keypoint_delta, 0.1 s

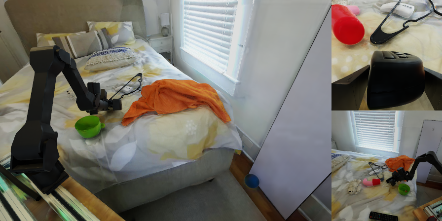R -368 497 770, -3 60 80, 100 0 4, 67. Camera 535, -5 58 81, 100 8 0

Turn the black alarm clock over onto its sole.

R500502500505519485496518485
